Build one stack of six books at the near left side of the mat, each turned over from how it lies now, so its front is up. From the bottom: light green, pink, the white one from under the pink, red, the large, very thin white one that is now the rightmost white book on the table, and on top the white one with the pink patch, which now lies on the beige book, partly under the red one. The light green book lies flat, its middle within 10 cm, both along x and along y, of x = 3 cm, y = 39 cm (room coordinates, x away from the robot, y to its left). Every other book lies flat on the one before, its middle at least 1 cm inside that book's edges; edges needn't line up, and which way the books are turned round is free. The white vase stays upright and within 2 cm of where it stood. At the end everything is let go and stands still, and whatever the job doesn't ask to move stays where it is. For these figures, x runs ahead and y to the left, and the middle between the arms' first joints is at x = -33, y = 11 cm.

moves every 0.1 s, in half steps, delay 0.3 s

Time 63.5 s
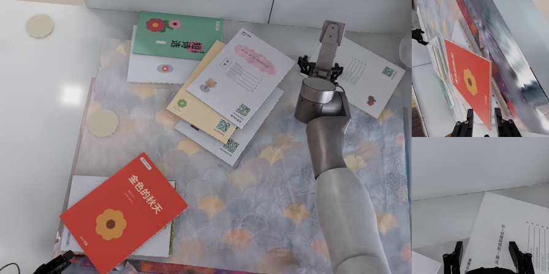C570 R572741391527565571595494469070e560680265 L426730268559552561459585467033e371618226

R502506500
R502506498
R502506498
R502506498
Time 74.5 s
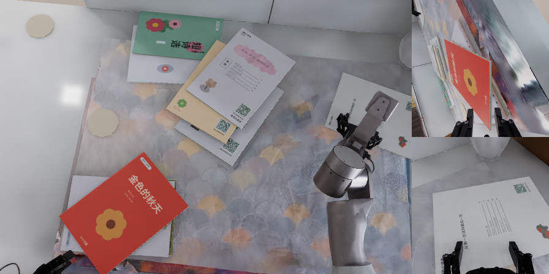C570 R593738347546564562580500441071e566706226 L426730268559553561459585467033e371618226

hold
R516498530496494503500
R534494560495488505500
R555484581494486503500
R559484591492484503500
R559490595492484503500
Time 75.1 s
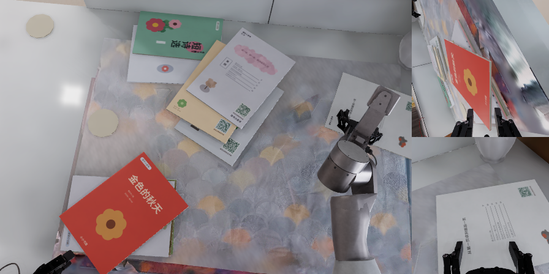C570 R595738352541567562583501445071e570702232 L426730268559553561459585467033e371618226

R561496595492484503500
R552504576494486501500
R546504560496490499500
R526510531
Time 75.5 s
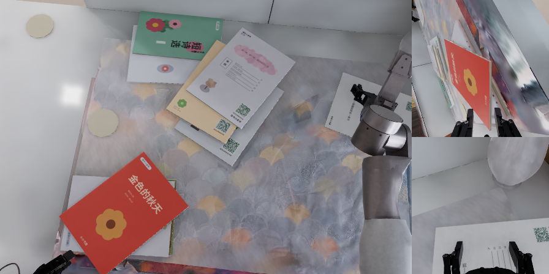C570 R603738368531572563589501455071e577693246 L426730268559553561459585467033e371618226

R511510511
R500512502
R498512498
R500506500
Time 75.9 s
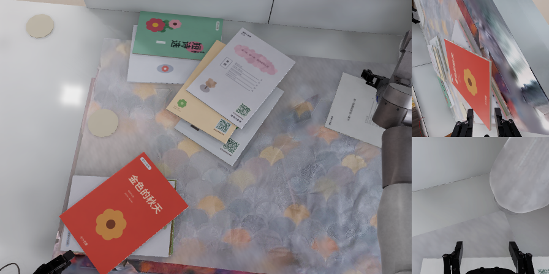C570 R611740378527573563592500460071e581682257 L426730268559553561459585467033e371618226

R498508498
R498508498
R498508498
R497506496
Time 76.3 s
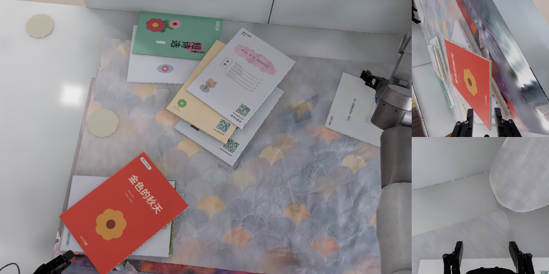C570 R611741379527573563592500460071e581681258 L426730268559553561459585467033e371618226

R497506496
R497508496
R499506496
R499506496
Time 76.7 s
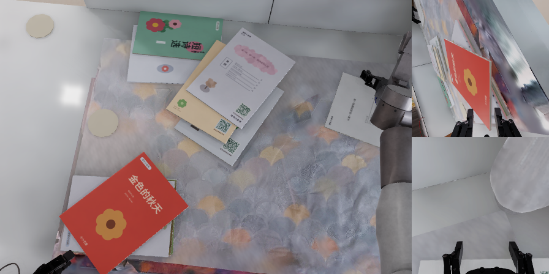C570 R611741379527573563592500460071e581682258 L426730268559553561459585467033e371618226

R499506496
R499506496
R499506496
R499506496
R499506496
R499506496
R497504492
R494504489
R494504483
R493504481
R493504477
R490504473
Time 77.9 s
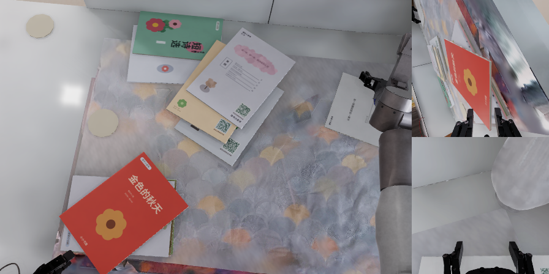C570 R610742377527573563592500461071e581683256 L426730268559553561459585467033e371618226

R490504471
R490504471
R493504481
R499504490
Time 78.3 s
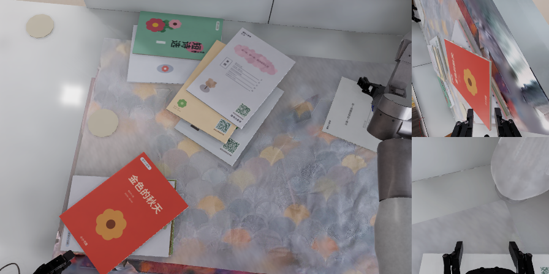C570 R608741373527573563592500461071e582687251 L426730268559553561459585467033e371618226

R501504496
R501504496
R501504496
R502504498
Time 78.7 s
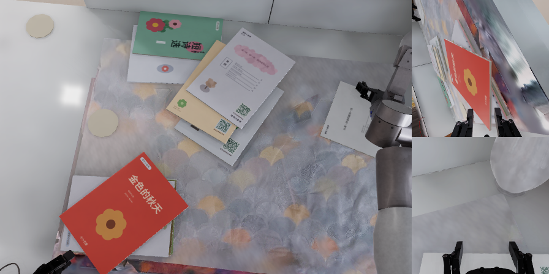C570 R607741370527573563592500461071e582690248 L426730268559553561459585467033e371618226

R502504498
R502504498
R500504498
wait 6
R497502492498502502500
R494502485496504503500
R487502478496506503500
R480502472496508503500
R476502471496510503500
R472502471496510503500
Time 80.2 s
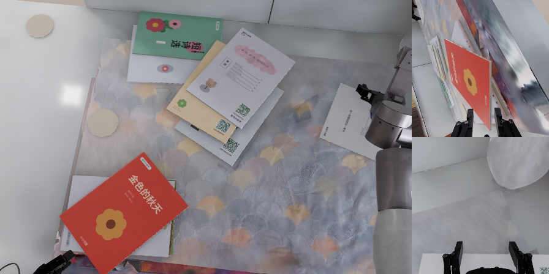C570 R606742367529574561591500458071e581692247 L426730268559553561459585467033e371618226

R470502472497508504500
R472502471497508504500
R474502471497508504500
R472502471497508504500
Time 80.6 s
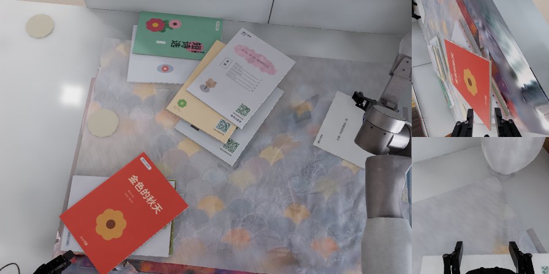C570 R603742362532576556588499452071e577695244 L426730268559553561459585467033e371618226

R472500471499510504500
R470500474499510504500
R470500474497508504500
R470500474497508504500e484510488
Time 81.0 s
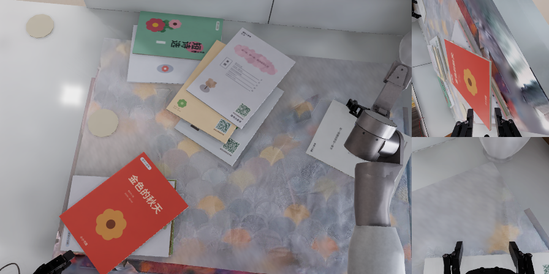C570 R599742355534578552584499446071e571698241 L426730268559553561459585467033e371618226

R475500477499508504500e490508489
R477500481498506502500
R485500490
R492500499
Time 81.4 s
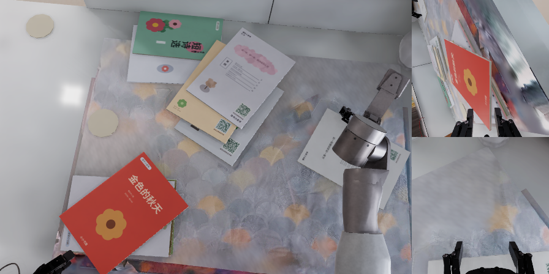C570 R594742350536580548581499441071e566701239 L426730268559553561459585467033e371618226

hold
hold
R498488500 L500500500500500500467
R498474500 L500500500500500500467
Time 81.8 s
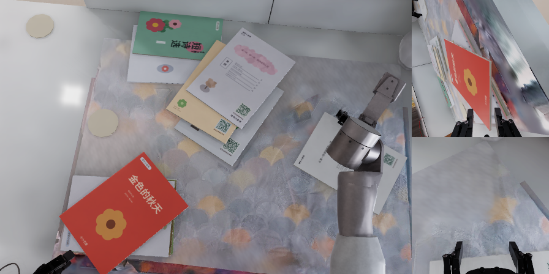C570 R592742348537581546579499439071e564701238 L426730268559553561459585467033e371618226

R502464498503488496500 L500500500500500500480
R506458497507474491500
R512456484506456483500e604498446
R515452476505442477500e648478432
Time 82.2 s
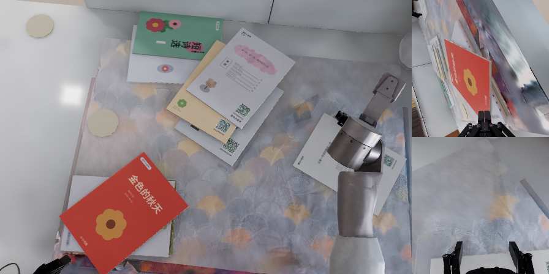C570 R591740347535582546581499441071e566701237 L426730268559553561459585467000e371618226

R524460469506434471500 L507486521500498498500
R520472467508430471500 L516470542498498498500
R524480465506430469500 L535460578497496494500
R522482465504430467500 L546458603495494493500
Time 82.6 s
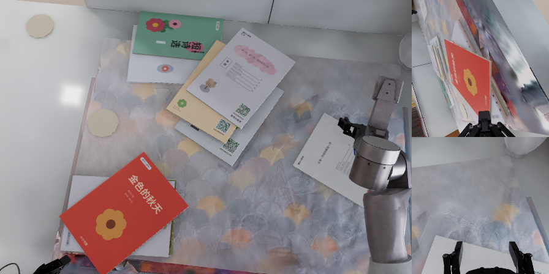C570 R591733343523577559596492473071e586698227 L426729268559553561459585466000e371617225

R520482469504432467500 L562468615494494489500
R516484472502432469500 L572480617492494487500
R515484476500432470500 L591486607489490481500
R517484478500432468500 L600484600487486480500
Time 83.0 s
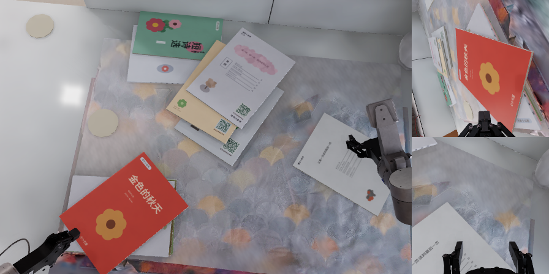C570 R592730335500572570591471529071e616675214 L433724287558555561464584458000e371617224

R515484480500432470500 L618486583483484476500
R513486480498434470500 L631484575480482472500
R513488480498434470500 L643486562476480469500
R510488483500434472500 L647486555476478469500
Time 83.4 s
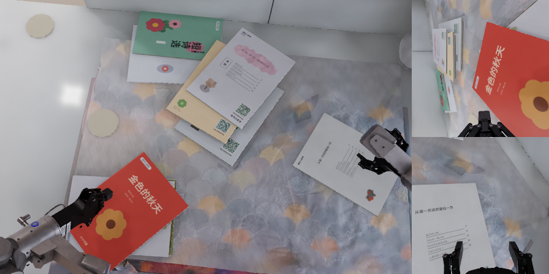C570 R593729329481575563557456569071e624660211 L452724306558555560480581444000e369635227

R512490482500434472500 L646492551476478469500e564672542
R510492481498432472500 L646496549474478469500e590668542
R508494481496432470500 L642504548471476467500
R510496481496434470500 L646502547471478467500
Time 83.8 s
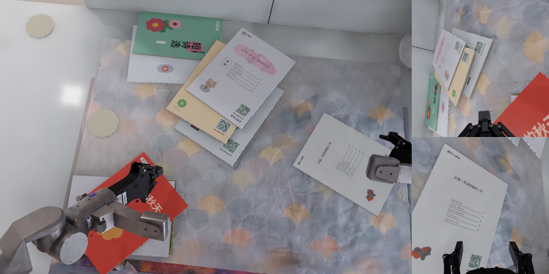C570 R595729323469582548507451587071e625656213 L480723317559555559506570429000e377664235

R507498477496434470500 L644504547472478469500
R507502475494434469500 L643506545472478469500
R507510475494434469500 L642510548472476469500e660574523
R505516477494434471500 L642512548472476471500e669556512
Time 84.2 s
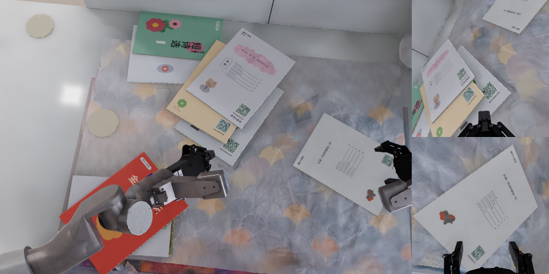C570 R597731317468590530460459582071e624658218 L505725325561555558530552420000e397688243

R505526479493444475500 L637520544470476472500
R504530483495454478500 L633524543470478472500
R501524490498472486500e498492514 L614538539474480475500
R496516497499486494500e502484512 L597550533479484481500
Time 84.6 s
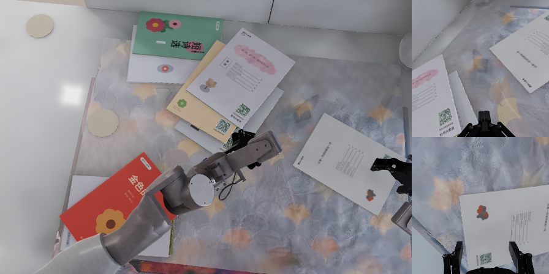C570 R600736309481598510417479552071e622660225 L537729336562554557554522419000e431702248

R504508501499492496500 L559550520486490488500
R503506504 L532540512491494493500e525484521
R499506504 L511530507e501488524
R498508502 L503518504
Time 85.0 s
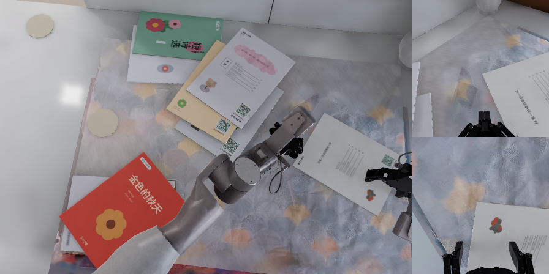C570 R600741307486599506410485541071e621660228 L555736342564553556564504423000e452702250

R500506502e504486503 L500512502
R498508498e504484503 L500510502
R499508496 L498510500e492494513
R499508494 L498510498e489496511
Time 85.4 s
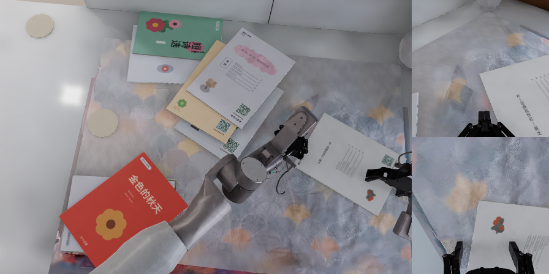C570 R600742308486599506410485540071e621660228 L558741343564553556566500425000e455700253

R499508494 L496510499
R499508494 L496510499
R499508494 L496510499
R499508494 L496510499
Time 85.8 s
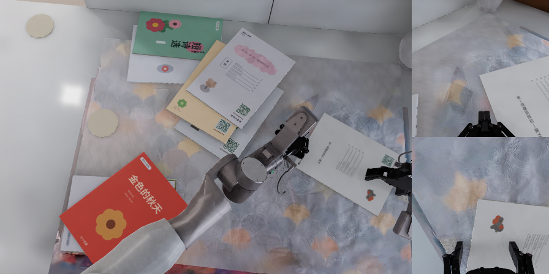C570 R600742308486599507410484540071e621658229 L558741343564552556566500425000e454699254

R499508494 L496508499
R499508494 L496508499
R499508494 L496508499
R499508494 L496508499
R499508494 L496508499
R499508494 L496508499
R499508494 L496508499
R499504494 L497506496
R499498494 L499502492
R495500495 L503504490
R492500497 L507504489e493496511
R488500502 L512504486e496492515
R482500504 L515506488
R479500507e500488512 L515506488
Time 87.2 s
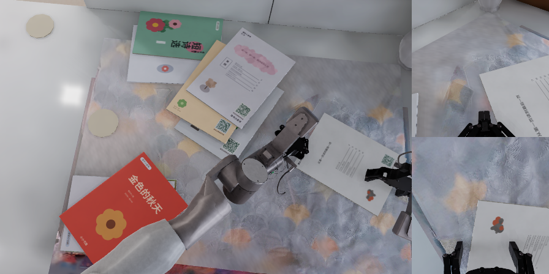C570 R600742308487599506410485541071e621658229 L558741342564552556566500425000e454699254

R479500509e500486514 L513506488
R486498504 L509506489
R486496504 L507506489e494492515
R486492504 L507506489e490490517
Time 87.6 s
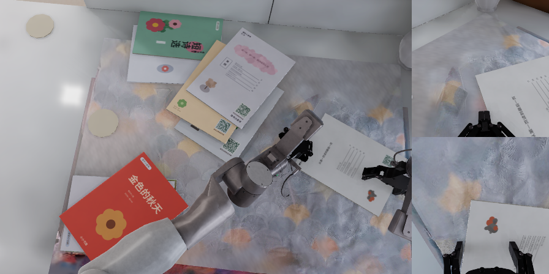C570 R598742309487599506410486541071e621657230 L560741341564552557566500425000e454698256

R486488504 L507506489
R487474506513498494500 L507506489
R487462508526500486500 L507506489
R484462504541502487500 L507506489
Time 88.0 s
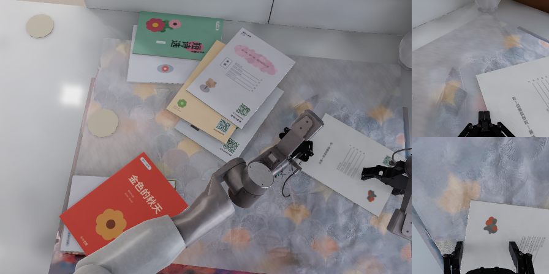C570 R598742308488599505410487541071e622656230 L560741341563552557567501426000e453697258

R482468504549502489500 L507506489e494492515
R479472497541504509500 L507506489e492490517
R479472497531506524500 L507506489
R486468502527508537500 L507506489
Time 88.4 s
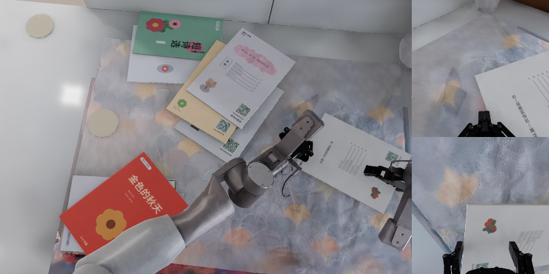C570 R599737310499596527410487542071e625652221 L560741341563552557567500426000e452697258

R488468504526508543500 L508506487
R492470503526510545500 L508506485
R492474501526510545500 L510506485e497494510
R490478499526506547500 L510506485e496492513
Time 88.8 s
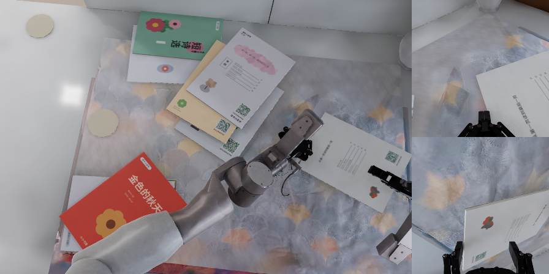C570 R598732310486586549418462543071e628644207 L560741342563552558567501426000e451696261

R492482497524504547500 L510506485
R509492491518500542500 L507506489
R509494491516492542500 L505506489
R501498496512482543500 L501506492
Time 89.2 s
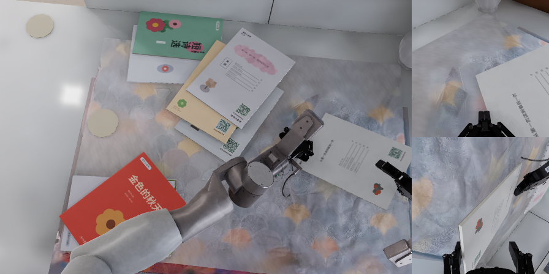C570 R596726312463565567440429536071e628639201 L561741341563552557567500425000e451695262

R496502501510476541500 L499504494
R497502504505486524500 L499504494e493492511
R497504504501496506500 L501504494e495492511
R494496501 L501504494
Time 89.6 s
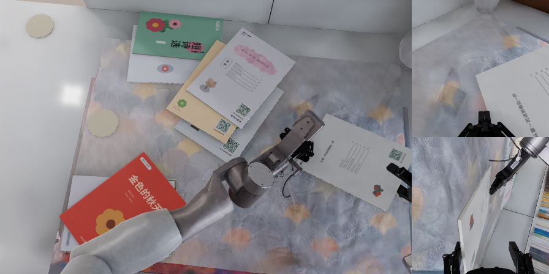C570 R597724310440541569464410523071e628644205 L561741341564552557566500425000e450694262

R494496501 L501504494
R494496501 L501504494
R494494499 L501504496
R494496501 L501504496
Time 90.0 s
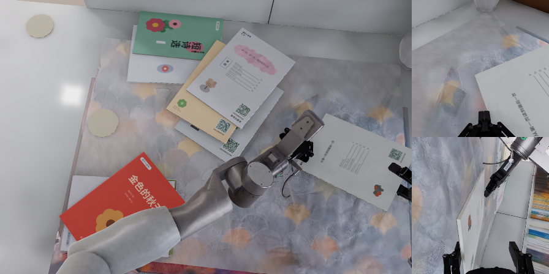C570 R598725311436537567469407521071e627648208 L561741341564552556566500425000e450694264

R496498501 L501504494
L501504494
L501504496
L501504496
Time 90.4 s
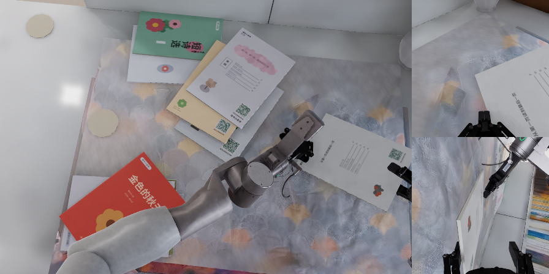C570 R597724311435536567469407521071e627648208 L561741341564552556566500425000e450694264

L501504496
L501504496
R500500500500500500460 L501504496
R500500500500500500460 L501504496
R500500500500500500460 L501504496
R500500500500500500461 L501504496
R500500500500500500473 L501504496
R500500500500500500490 L501504496
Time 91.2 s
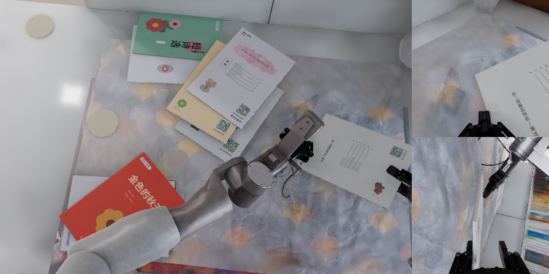C570 R597724311435536567469407521033e627648209 L561741341564552556566500425000e450693264

L501504496
L501504496
L501504496
L486486502
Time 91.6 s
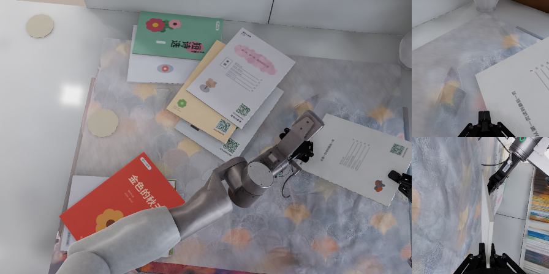C570 R597724311435536566469407521005e627648209 L561741341564552556566500425000e448693264

L473468510
L448446517
L434428521
R488482498493502505496 L419434515504498497500
R475466495485504510496 L412444506
R451444492474506518496 L409454500
